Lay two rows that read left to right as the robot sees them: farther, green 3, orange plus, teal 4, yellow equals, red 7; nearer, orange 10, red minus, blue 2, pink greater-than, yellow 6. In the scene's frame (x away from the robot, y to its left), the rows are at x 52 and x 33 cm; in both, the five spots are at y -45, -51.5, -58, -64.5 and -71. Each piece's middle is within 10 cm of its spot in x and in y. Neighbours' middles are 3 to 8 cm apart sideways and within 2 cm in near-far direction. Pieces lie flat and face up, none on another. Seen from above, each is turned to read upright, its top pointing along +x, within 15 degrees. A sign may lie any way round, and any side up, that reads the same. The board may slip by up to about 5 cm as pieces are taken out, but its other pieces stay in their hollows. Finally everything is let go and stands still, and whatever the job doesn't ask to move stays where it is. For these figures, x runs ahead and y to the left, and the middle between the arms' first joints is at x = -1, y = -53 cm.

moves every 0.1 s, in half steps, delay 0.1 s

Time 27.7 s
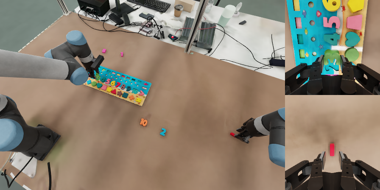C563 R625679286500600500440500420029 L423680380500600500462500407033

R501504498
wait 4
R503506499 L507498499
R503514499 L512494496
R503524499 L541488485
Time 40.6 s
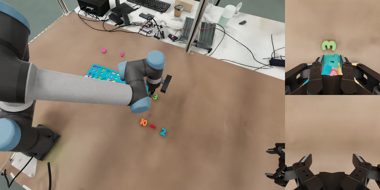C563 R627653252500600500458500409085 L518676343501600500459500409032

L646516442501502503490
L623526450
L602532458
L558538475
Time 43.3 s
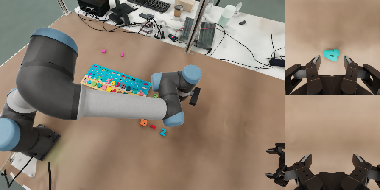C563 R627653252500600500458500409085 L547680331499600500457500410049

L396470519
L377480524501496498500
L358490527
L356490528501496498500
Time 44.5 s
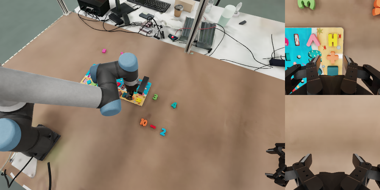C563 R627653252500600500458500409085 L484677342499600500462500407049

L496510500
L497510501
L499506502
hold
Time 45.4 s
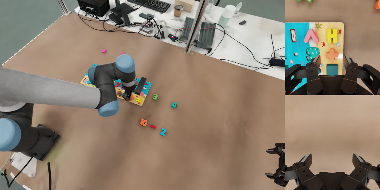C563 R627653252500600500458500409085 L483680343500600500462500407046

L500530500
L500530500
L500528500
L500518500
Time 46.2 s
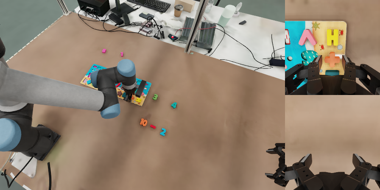C563 R627653252500600500458500409085 L483686343500600500463500407042

L500498500500500500460
L500498500500500500460
L500496500500500500472
L500492500500500500472
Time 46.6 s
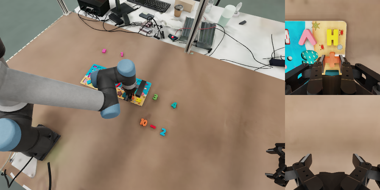C563 R627653252500600500458500409085 L483686343500600500463500407028

L500486500500500500472
L500474500
L502466501
L504464502
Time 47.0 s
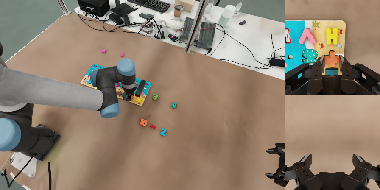C563 R627653252500600500458500409085 L482684343499600500463500407028

L504468502
L504478502
L504486502
L504492502
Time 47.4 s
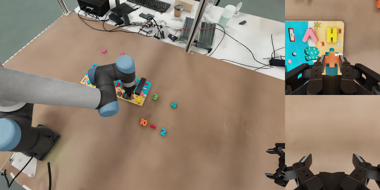C563 R627653252500600500458500409085 L482680343499600500463500407028

L504494502
L502496501
hold
hold
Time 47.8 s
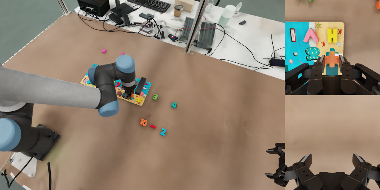C563 R627653252500600500458500409085 L482680343500600500463500407028

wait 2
L507496499
L512492498
L536488496
L558488492
L596490488500504500490
L615494485
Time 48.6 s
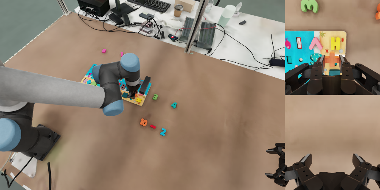C563 R627653252500600500458500409085 L490677342500600500463501407028

L631500483499506502490
L631504481
L630512481499506502490
L627516482
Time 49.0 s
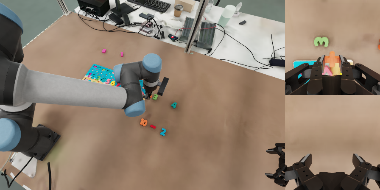C563 R627653252500600500458500409085 L513676340500600500460500408028

L607526484
L590530486499502502490
L552538489
L530538491
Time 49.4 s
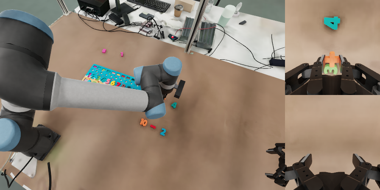C563 R627653252500600500458500409085 L532679338501600500458501409028

L507538494
L502536494
L500530496
L498524495
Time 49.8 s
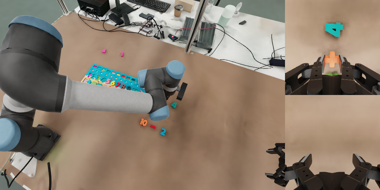C563 R627653252500600500458500409085 L534683338500600500458500409028

L498518495
L498514495
L498512495499502502517
L498512495499502502517
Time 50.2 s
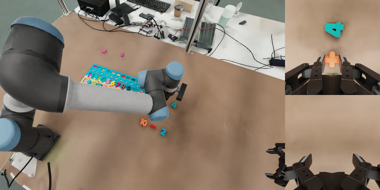C563 R627653252500600500458500409085 L534685338501600500458500409028

L498512495499500502517
L499508497500500500512
L499504497
hold
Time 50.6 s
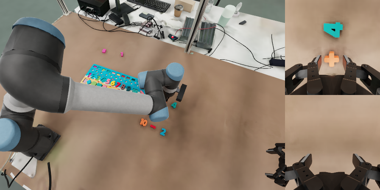C563 R627653252500600500458500409085 L534686338500600500458500409045

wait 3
L500488500
L500474500
L496452500
L491438501
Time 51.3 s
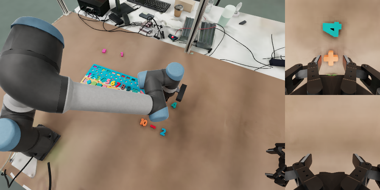C563 R627653252500600500458500409085 L533684337500600500458500409045

L462438502500498500489
L438448502500496500489
L396470504500494500489
L376482506
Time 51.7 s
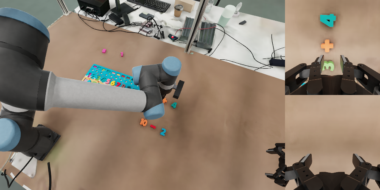C563 R627653252500600500458500409085 L526676337499600500459499409034

L361494507501494498500
L367492507501494498500
L394500505501494498500
L420504505
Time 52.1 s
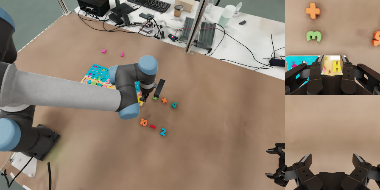C563 R627653252500600500458500409085 L502675337499600500462500408034

L459510505
L478512506
L496512505
L498510504
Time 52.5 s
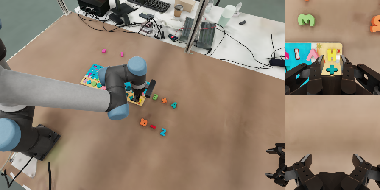C563 R627653252500600500458500409085 L494678338499600500462500407034

L499504502
hold
hold
hold
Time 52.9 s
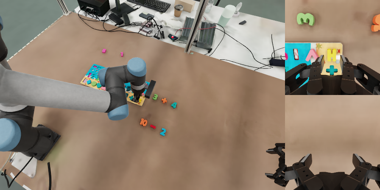C563 R627653252500600500458500409085 L494679338500600500462500407034

hold
L501506503
L501514503
L499526502
L497532503
L497534503
L499530502
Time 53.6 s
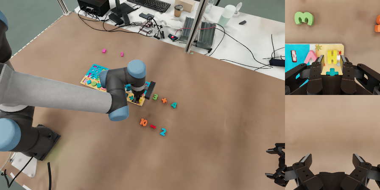C563 R627653252500600500458500409085 L494683338500600500463500407034

L500520500
L499512502
L497506501
L497506501
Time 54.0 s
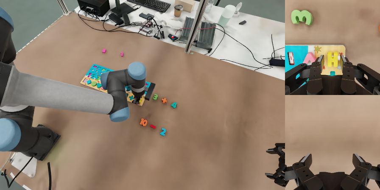C563 R627653252500600500458500409085 L494686338500600500463500407034

L498502499500498500466
L500500500500498500466
L498498499500498500466
L500498500500500500481
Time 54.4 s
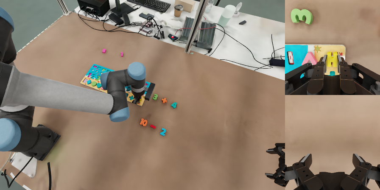C563 R627653252500600500458500409085 L494686338500600500463500407019

L500492500500500500482
L500488500500500500482
L500476500500500500482
L502468501
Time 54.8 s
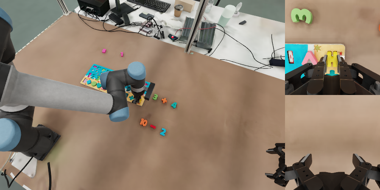C563 R627653252500600500458500409085 L494685338500600500463500407018

L504466502
L504470502
L504480502
L502486501
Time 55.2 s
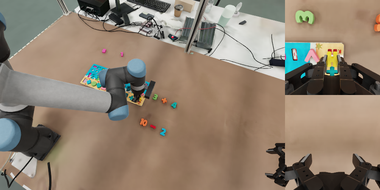C563 R627653252500600500458500409085 L494681338499600500463500407018

L504494502
L502494501
L502496501
L502496501
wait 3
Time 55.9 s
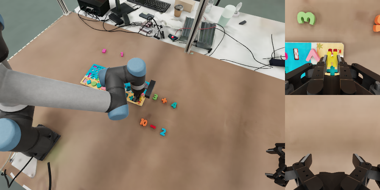C563 R627653252500600500458500409085 L494679338500600500463500407018

hold
L505496498
L512492498
L540488493
L564486486500502500490
L603488476
L623492471500504500490
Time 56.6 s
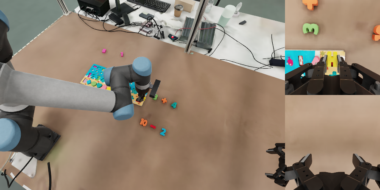C563 R627653252500600500458500409085 L502677337500600500463500407018

L639500467
L639506467499506502490
L642508466
L644508467
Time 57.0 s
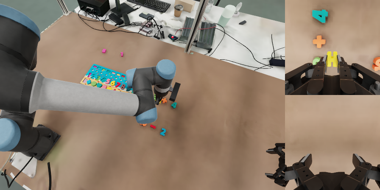C563 R627653252500600500458500409085 L526675332500600500461500408018

L640512466500504500490
L638516467
L616524471
L597532476499502502490
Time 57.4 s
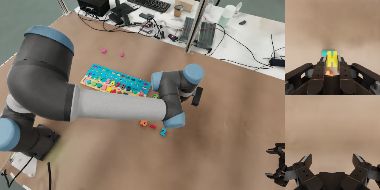C563 R627653252500600500458500409085 L552676327501600500459501409018

L556540485
L531540489
L508540492
L503536493
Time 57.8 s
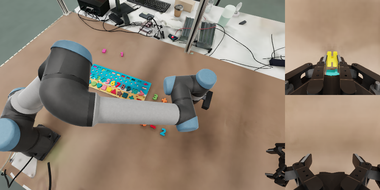C563 R627653252500600500458500409085 L562681325501600500458500409018

L500530494
L500524496
L500518496
L500516496
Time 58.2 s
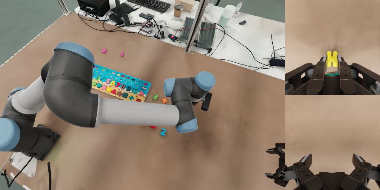C563 R627653252500600500458500409085 L562684325501600500458500409018

L500512496499500502516
L500512496499500502516
L500510496500500500516
L499510497500500500510
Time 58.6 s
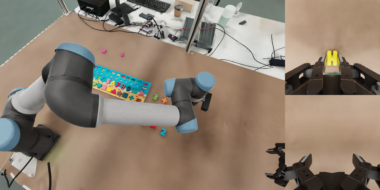C563 R627653252500600500458500409085 L562685325500600500458500409029

L499508497
hold
hold
hold
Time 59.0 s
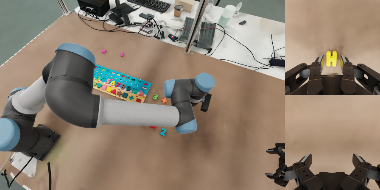C563 R627653252500600500458500409085 L562686324500600500458500409034

hold
L498490499
L498478499
L493456501
L490440504
L463440517500500500513
L438450528500498500513
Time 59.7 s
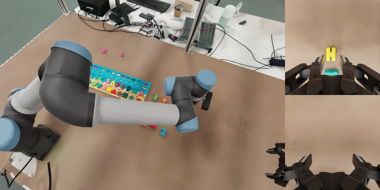C563 R627653252500600500458500409085 L561680325500600500458500409034

L399468544500498500513
L378478553
L359488562501496498500
L356488563
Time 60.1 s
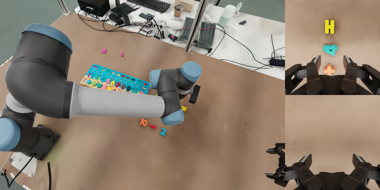C563 R627653252500600500458500409085 L542676332499600500459499409047

L356488563501494498500
L356488563
L362490561
L365492558501496498500
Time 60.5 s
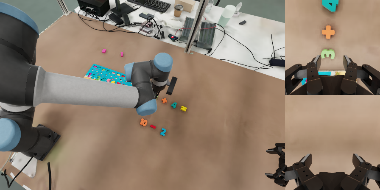C563 R627653252500600500458500409085 L517676342499600500461499408047

L395500545
L420506536
L458510522
L477512514
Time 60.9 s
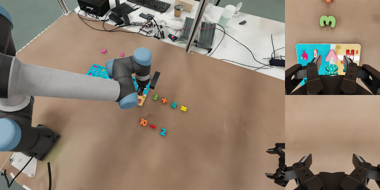C563 R627653252500600500458500409085 L499677350499600500463500407047

L494508504
L497510503
L498504504
hold
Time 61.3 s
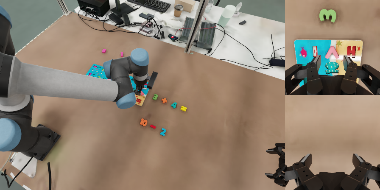C563 R627653252500600500458500409085 L497679351500600500463500407047

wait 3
L497506501
L497514501
L496526500
L497532501
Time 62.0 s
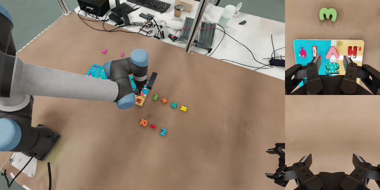C563 R627653252500600500458500409085 L497681351500600500463500407047

L497532501
L498528499
L498518499
L498512499
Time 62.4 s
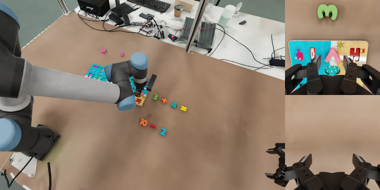C563 R627653252500600500458500409085 L497685351500600500463500407047

L500506500
L500504500
L500502500500500500460
L500498500500500500460
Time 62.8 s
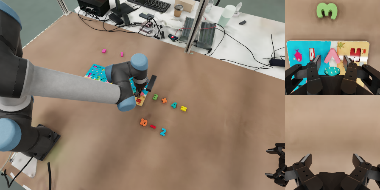C563 R627653252500600500458500409085 L496686351500600500463500407047

L500498500500500500460
L498496499500500500467
L500492500500500500470
L500488500500500500470
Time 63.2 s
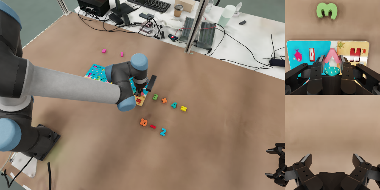C563 R627653252500600500458500409085 L496686351500600500463500407030

L500476500500500500470
L502466501
L502462501
L504466502
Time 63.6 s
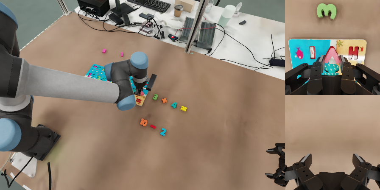C563 R627653252500600500458500409085 L496683351499600500463500407030

L502478501
L504486502
L504492502
L504492502
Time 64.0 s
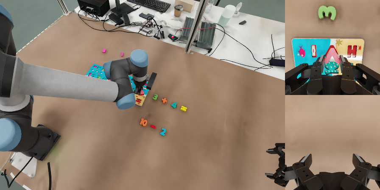C563 R627653252500600500458500409085 L496681351499600500463500407030

L502492501
L502494501
L502494501
hold
hold
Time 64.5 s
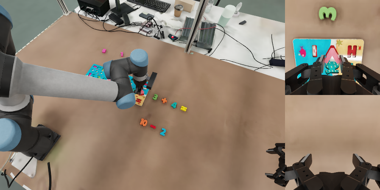C563 R627653252500600500458500409085 L496680351500600500463500407030

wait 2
L504496495
L506494490
L527488461
L542486437500502500490
L569486399
L582490378500504500490
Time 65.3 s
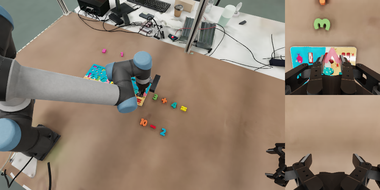C563 R627653252500600500458500409085 L501678344500600500463500407030

L594494359
L595500357500504500490
L593504355
L595508356500504500490
